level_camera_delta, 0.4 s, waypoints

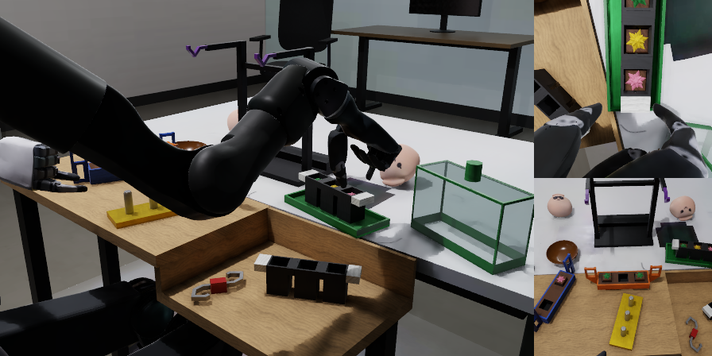R 146 325 880, -7 99 14, 81 -2 58, 50, tips -3 89 170, -5 155 186, -15 93 120, -33 96 122, -55 97 119. L -326 329 880, 81 35 47, 51 0 -86, 50, tips -1 103 160, -1 175 166, 8 104 106, 27 105 107, 46 109 110. Camera 418, 0 34 94, 100 1 0

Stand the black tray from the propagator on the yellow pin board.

R503544519500502501506t500500500 L500500500500500500505t500501500i500499500
